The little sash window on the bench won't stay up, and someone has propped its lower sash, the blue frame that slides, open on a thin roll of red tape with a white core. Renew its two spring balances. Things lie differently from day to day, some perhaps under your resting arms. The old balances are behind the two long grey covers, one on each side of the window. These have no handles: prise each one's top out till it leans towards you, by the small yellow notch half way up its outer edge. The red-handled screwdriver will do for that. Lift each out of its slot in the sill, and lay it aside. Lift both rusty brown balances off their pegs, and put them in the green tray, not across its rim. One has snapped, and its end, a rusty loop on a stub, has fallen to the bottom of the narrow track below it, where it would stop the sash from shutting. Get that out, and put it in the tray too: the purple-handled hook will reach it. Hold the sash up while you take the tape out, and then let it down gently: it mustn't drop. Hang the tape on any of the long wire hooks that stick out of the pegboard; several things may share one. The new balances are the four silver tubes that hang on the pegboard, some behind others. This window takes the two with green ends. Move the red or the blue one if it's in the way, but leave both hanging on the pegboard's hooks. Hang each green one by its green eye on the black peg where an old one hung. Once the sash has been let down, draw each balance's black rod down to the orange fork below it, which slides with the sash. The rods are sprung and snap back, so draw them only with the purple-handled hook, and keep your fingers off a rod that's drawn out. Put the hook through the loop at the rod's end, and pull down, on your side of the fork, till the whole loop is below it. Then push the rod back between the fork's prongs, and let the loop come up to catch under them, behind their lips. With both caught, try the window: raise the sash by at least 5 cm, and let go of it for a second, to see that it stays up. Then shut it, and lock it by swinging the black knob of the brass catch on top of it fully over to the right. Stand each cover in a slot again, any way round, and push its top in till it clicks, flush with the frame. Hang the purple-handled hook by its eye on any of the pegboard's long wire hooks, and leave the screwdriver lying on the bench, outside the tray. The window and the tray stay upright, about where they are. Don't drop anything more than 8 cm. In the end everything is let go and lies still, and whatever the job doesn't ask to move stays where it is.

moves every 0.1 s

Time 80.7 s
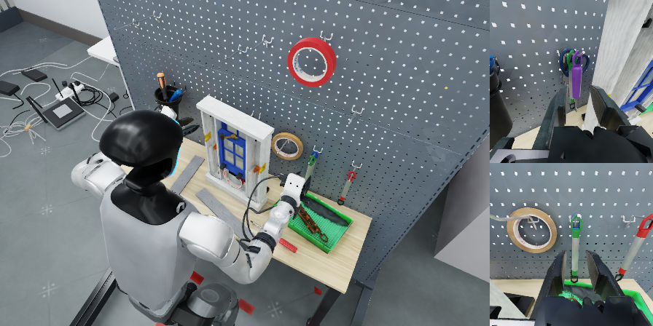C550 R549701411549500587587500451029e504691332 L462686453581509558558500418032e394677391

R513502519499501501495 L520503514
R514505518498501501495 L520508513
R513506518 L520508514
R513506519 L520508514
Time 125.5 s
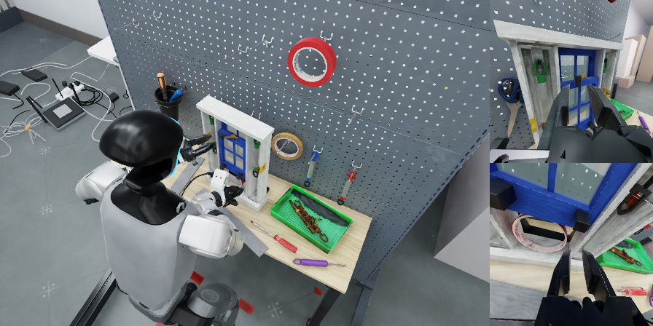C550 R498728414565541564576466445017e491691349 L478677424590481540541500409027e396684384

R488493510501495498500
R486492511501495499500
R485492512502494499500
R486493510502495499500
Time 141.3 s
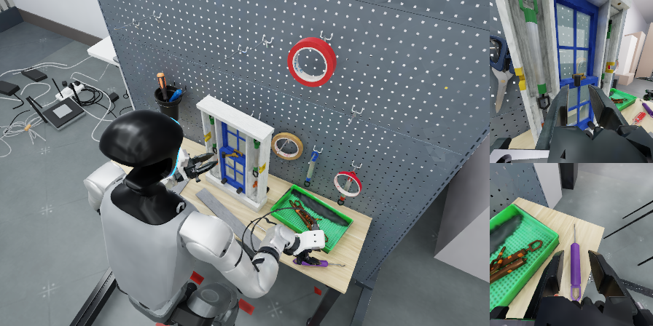C550 R560738357576564494492500400037e508688322 L478698424590481539540500408029e404691379

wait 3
R504509499 L498501495493502498500
R508517499 L496502490485504495500
R511523498 L497502485480505493500
R513523497 L501502483479506492500
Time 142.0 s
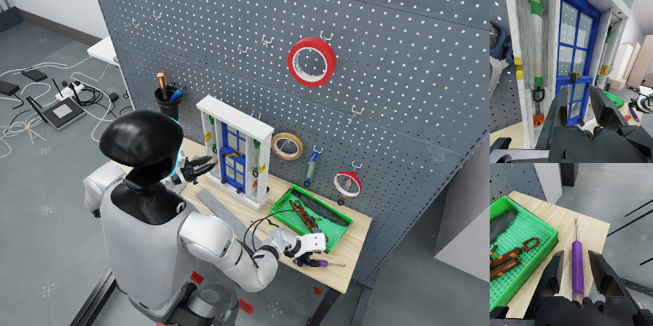C550 R561744357575565495492501400037e507689326 L477699420591482539536483408029e402691377

R513521497 L505502481479506492500
R514518495 L508502481478507492500
R511510494 L512502479478507492506
R506504494 L514502478478507492506
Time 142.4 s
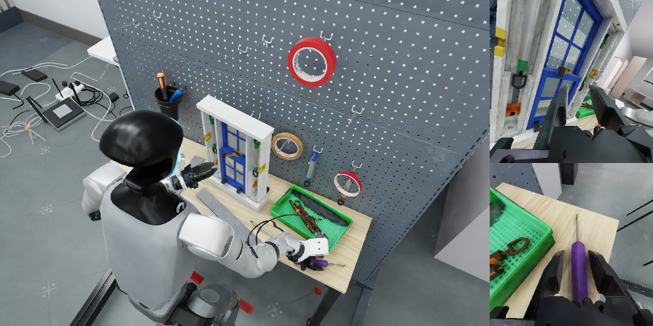C550 R564750357575565495492501400037e507689334 L479699415591483537528461412031e401691375

R504499497499500498463 L514502477479507492505
R502498501499499498463 L514502478479508493500
R502499501499499499477 L513502477478508493500
R502499502500499499482 L512502477478508493500
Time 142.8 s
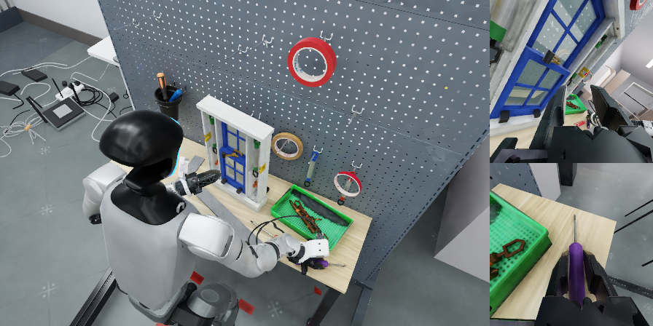C550 R565750356576565494491500400019e507689333 L483700408592483534516436425036e402692373

R501484502501499499482 L511501477479508493500
R499469502501499499482 L510500478480507493500
R498468506502498500490 L508500482485506495500
R493472515510495500490 L509499481484506494500
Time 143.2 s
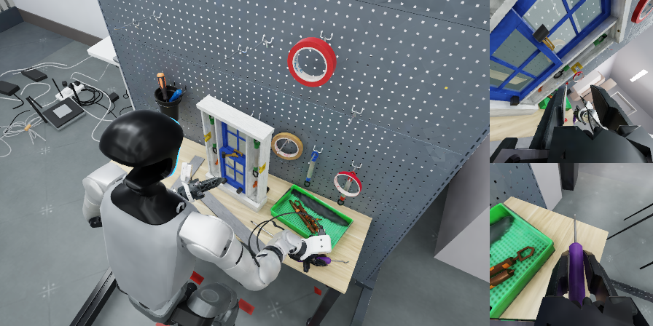C550 R565742356577563496494501400019e508688325 L486700403593483532507421439036e402693370

R489478514515494500490 L510499479482507493500
R486480515521492500490 L511500476479508492500
R485482519523492500490 L512500474478508492500
R484485521524492501490 L511501473478508492500
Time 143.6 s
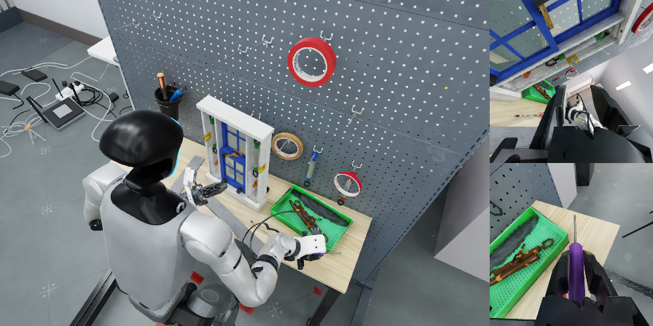C550 R559738360575563517503522402019e506688316 L489700397594483530497409458036e403694368

R483487521524492502490 L511500473478509492500
R481488522524492503490 L511501473478509492500
R480487522524492504490 L511501472478509492500
R480483523524492503490 L508502479485506495500
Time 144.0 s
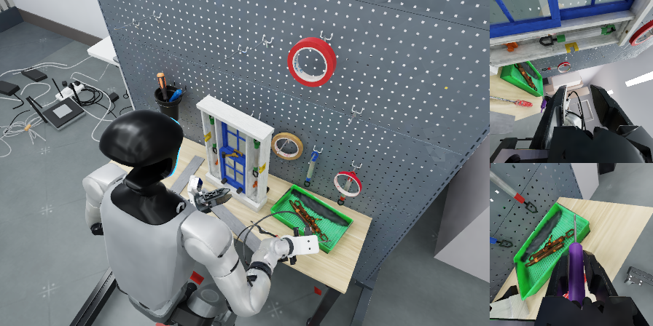C550 R552735367571559539511544411019e503688311 L491700390594481528486403479036e405695366

R480481523524492503490 L504502486492504498500
R478476523524492502490 L502501491497503499500
R478472522524492502490 L502500493
R476469521524492502490 L502500493
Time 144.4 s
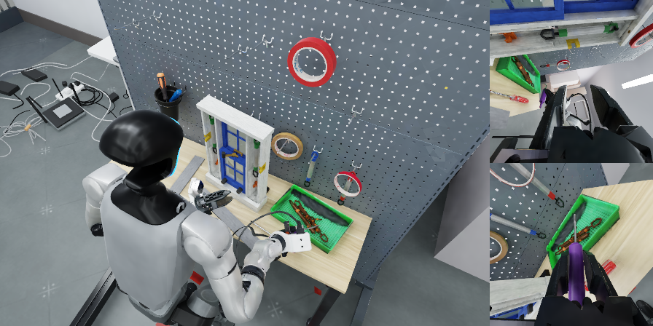C550 R544728375563548561519567428019e499688308 L492700389594481527484402486036e405695365

R476467519523493503490 L502500493
R484476512516496503490 L502500495
R483475512516495503490 L501500497
R480472513519494503490 L501500498
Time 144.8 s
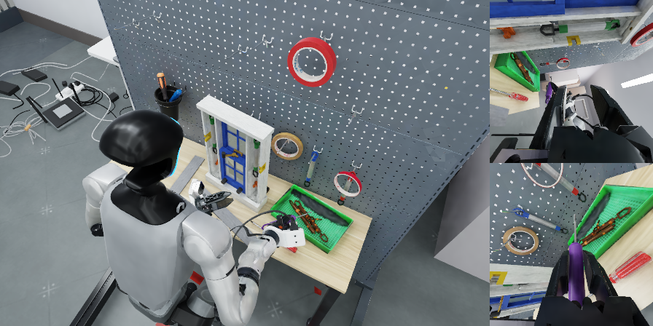C550 R536718381556533576522582448019e497688305 L492700387595481526484402487036e405695365

R484478509515496503490
R483477510516495503490
R480475511518494503490
R474471514523493504490
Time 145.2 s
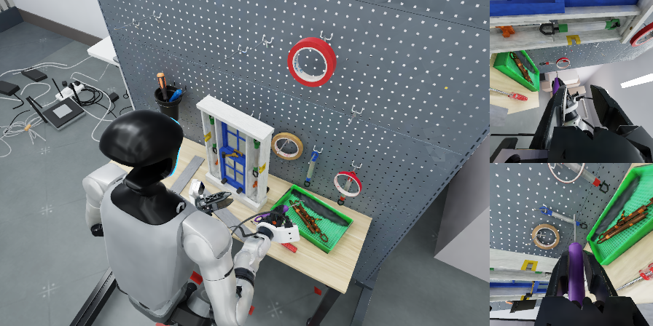C550 R530710386550518585523592467019e494688305 L492700387595481525484402487036e406695365

R473470516524493505490
R472473516522493505490
R474476515519494504490e484507507
R477480513516495503490e485507508
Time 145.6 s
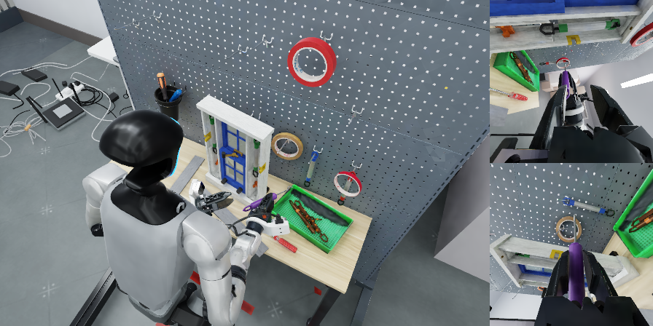C550 R521702391543499590519598492019e490690306 L492700387595481525484402487036e406695365

R481484510513496502490
R485487508510496500490
R486490507508497501490
R488492506507497501490
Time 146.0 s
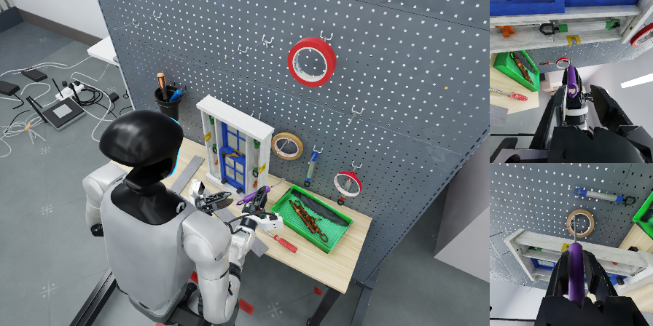C550 R517698394539489591519598503019e487692308 L492700387595481525484402487036e406695365

R489493505506498501490
R490494504505498501490
R491494504505498501490
R492494503505498501490
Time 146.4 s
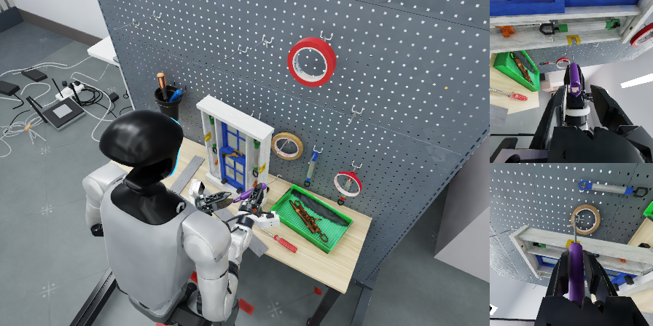C550 R514697396537484591518598510019e486692310 L492700387595481525484402487036e406695365

R492494503504499501490
R493495502503499501490
R495496501
R497496500
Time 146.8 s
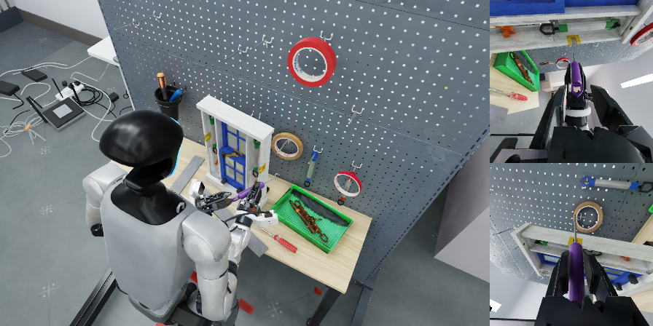C550 R512696396536483592518598512019e486692310 L492700387595481525484402487036e406695365

R498497500
R498497500
R498497500
R499498500
hold
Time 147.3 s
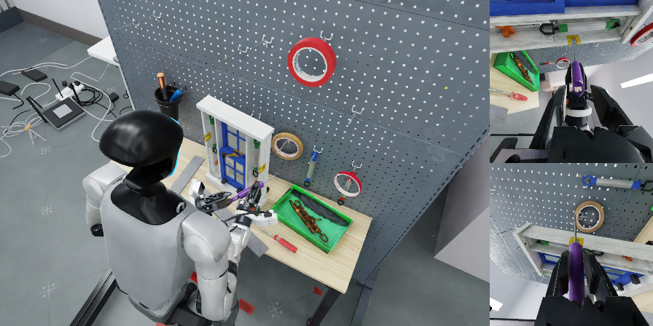C550 R512695396536482591518598513019e486693310 L492700387595481525484402487036e406695365

hold
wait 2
L509498503
L517496505501501501500
L515497504
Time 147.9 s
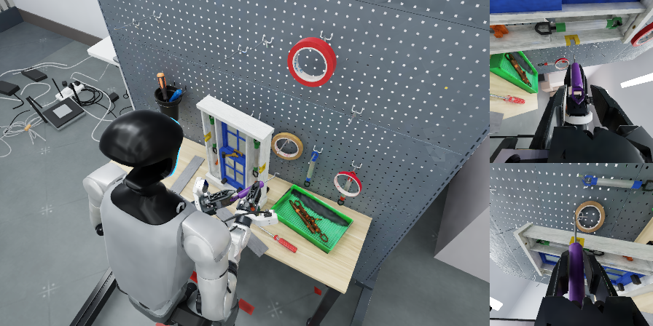C550 R512695396536481591518598513019e486693310 L496699388595480525483402486036e409696366

L512499503
L512499504
L513498504500501501500
L511499503
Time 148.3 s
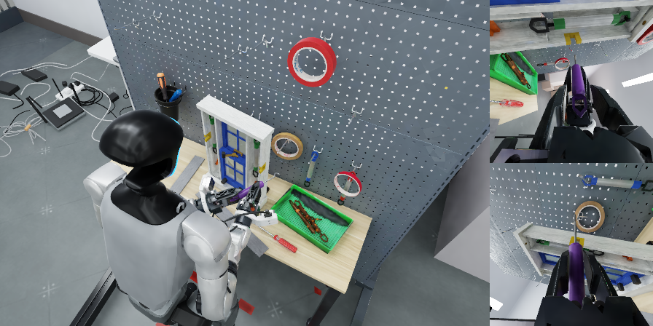C550 R512695396536481591518598513019e486693310 L501698389595481524484402486036e412697368

L509499503
L508499503
L508499503
L508499504
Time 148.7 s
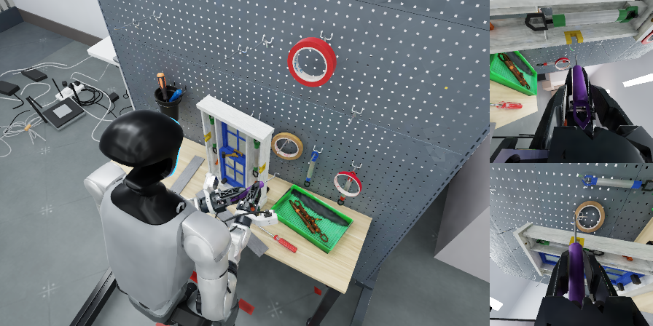C550 R512695396536481591518598513019e486693310 L503698390596482523485402486036e415697369

L507498504
L503499503
L501499502
L500500502500500499464
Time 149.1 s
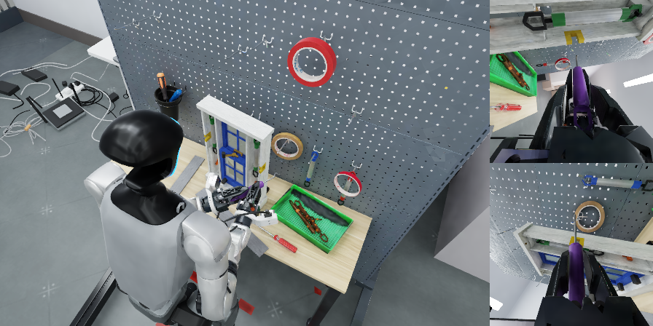C550 R512695396536482591518598513019e486693310 L505698390596482523485402486029e416697369

L500499502500500499464
L500499502500500499478
L500500502499500500481
L500500502499500500481
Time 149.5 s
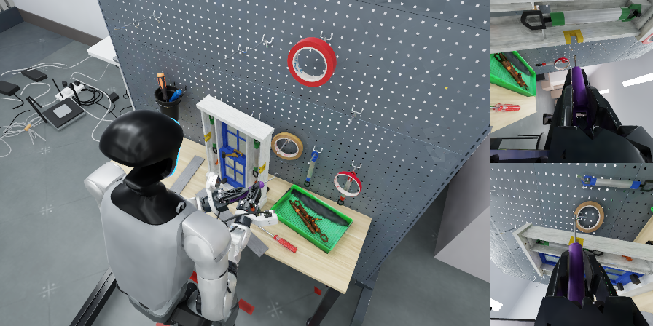C550 R512696396536482591517598513019e486692310 L505698390596481523484402486019e416697369

L500500502500500500481
hold
hold
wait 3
R499499500500500500516
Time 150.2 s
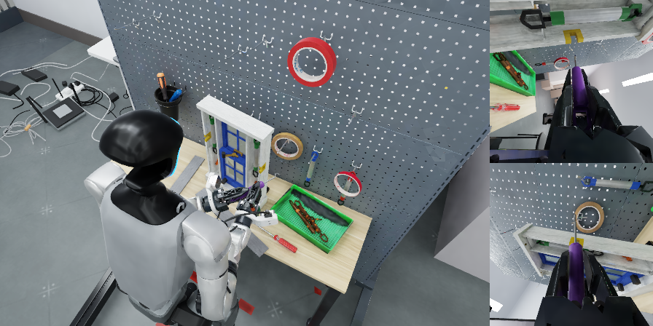C550 R512695396537482591517598513020e486693310 L505697390596481522484402486019e416697369

R499499500500500500516
R499500500500500500513
L501498494
R501502500 L501498494
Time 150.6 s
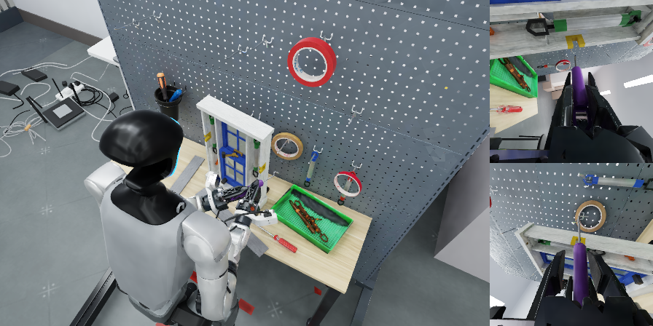C550 R512695396536481591517598514034e486693310 L505698392595482524485402486019e416697370

R501502500 L501498495
L501498497
R496504486 L500499498
R490507472499500498500
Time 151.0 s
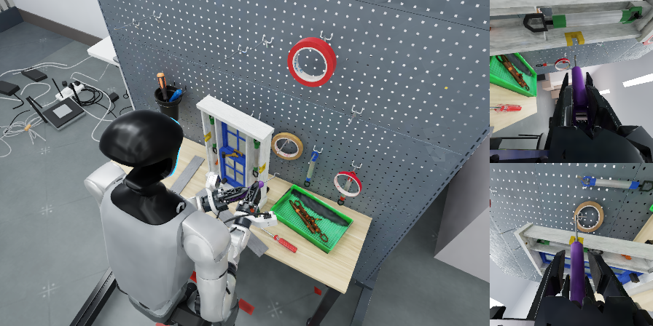C550 R511697393537482591517598512034e485692309 L505698391596481523484402486019e416697370

R488505470
R494504478497500490500 L500506498506498505490
R500506483494501483500 L499512497512497510490
R503510487491501479500 L498515496518495514490
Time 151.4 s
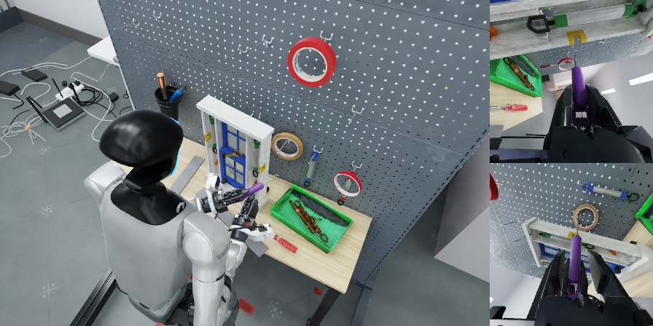C550 R509699386535482592529596508034e483689302 L505700390596486524491403479019e416697369

R504512490490502478500 L497515496520495514490
R503513493489501478500 L496515497520495514490
R502514495489501478500 L496515497520495514490
R501514497489501478500 L494514497520495515490
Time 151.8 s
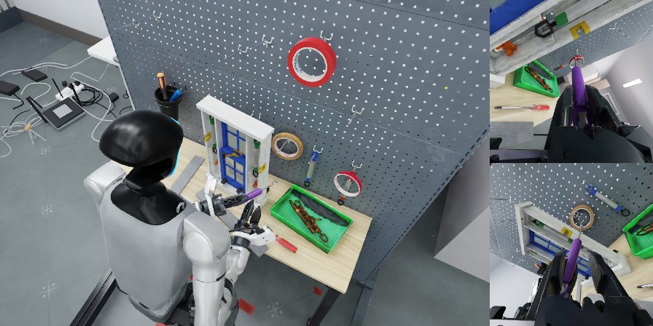C550 R509703383532485594552585496034e483688302 L504705389596497527509410458019e414697368

R502514498489502478500 L493513497520495515490
R501513500489502477505 L491510497520496515490
R501512500489502477505 L490508497520496515490
R501512499489501477500 L487506498520496515490
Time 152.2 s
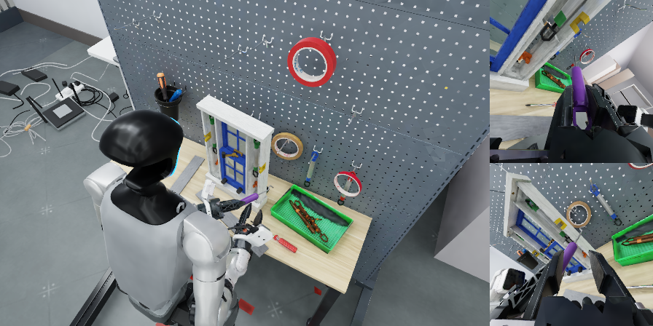C550 R509708383530489595572568485038e483689303 L500709388595508531526424440019e412696368

R501512498490501478500 L486505498520496514490
R501513499490501478500 L484504499520496514490
R502513499490501478500 L484503499520496514490
R502513499490500478500 L484502502520495514490
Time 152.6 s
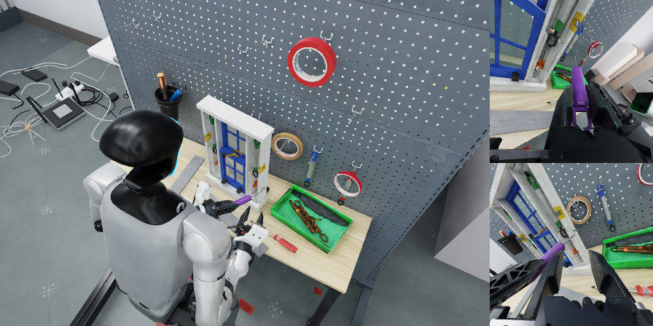C550 R509712383528493596587545478038e483690305 L495711387591516538540445427019e408695368

R502514498490499478500 L485501503520495514490
R502515497490499477500 L486502507520495514490
R501515495490500477500 L487501509520495514490e493498498
R500514493490500478500 L487501512519494514490e495499497
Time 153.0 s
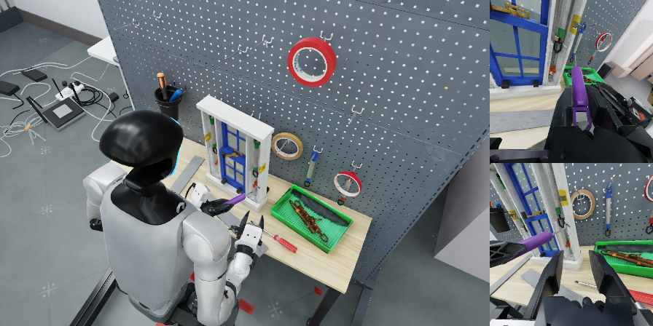C550 R509717383526497597595517475038e484691307 L491711389586521546551469420019e405695368

R500513493491500481500 L488499514518493512490
R500510494493500485500 L491498513515494509490
R501506496497501492500 L492499511511495507490
R501502497499501497500 L493499510509496506490
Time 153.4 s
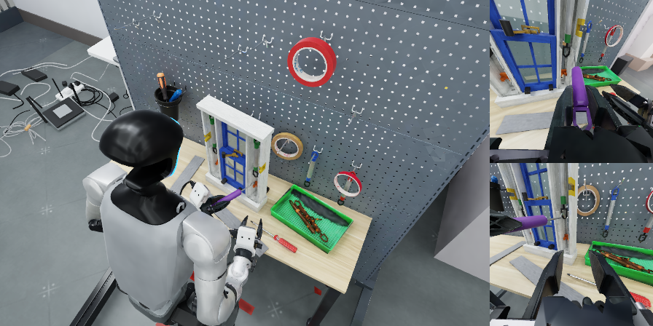C550 R509720381524500597597501476038e484691307 L488711392581522554558487420019e405694368

R502501498 L493498510509496505490
R503501499 L493498510509496505490
R503501499 L493497510510496505490
R503501498 L495498508507497504490
